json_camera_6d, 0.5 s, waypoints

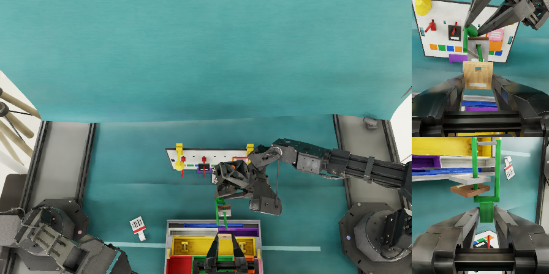R 41 147 848, -56 59 58, -82 -27 -51, 15. L 47 248 822, 2 -80 60, 99 -6 -12, 29. Camera 1031, -2 -42 -91
{"right": {"position": [0.041, 0.147, 0.848], "rotation": [0.149, 0.762, -0.631, -0.816, -0.266, -0.513], "gripper": 0.015}, "left": {"position": [0.047, 0.248, 0.822], "rotation": [-0.126, -0.598, -0.792, 0.992, -0.056, -0.116], "gripper": 0.029}}

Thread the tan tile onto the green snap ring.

{"right": {"position": [0.041, 0.147, 0.848], "rotation": [0.148, 0.762, -0.631, -0.817, -0.265, -0.512], "gripper": 0.000}, "left": {"position": [0.050, 0.251, 0.829], "rotation": [-0.111, -0.597, -0.795, 0.994, -0.050, -0.102], "gripper": 0.018}}
